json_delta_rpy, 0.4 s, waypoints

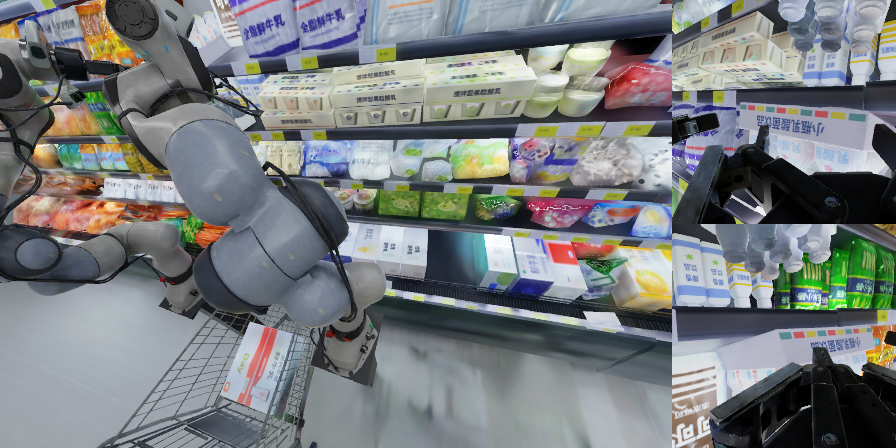R 337 130 264, 62 67 -41, -67 72 15, 0. L 332 298 258, 70 -57 -43, 56 81 -17, 88. Camera -230 -561 442, 55 34 -76, 33 -93 -18

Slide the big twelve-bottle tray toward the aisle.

{"right": {"position": {"x": 6.2, "y": 4.7, "z": 1.4}, "rotation": {"roll": -0.2, "pitch": 0.9, "yaw": -0.1}}, "left": {"position": {"x": -5.7, "y": 11.5, "z": 8.6}, "rotation": {"roll": 0.0, "pitch": -0.8, "yaw": 2.4}}}
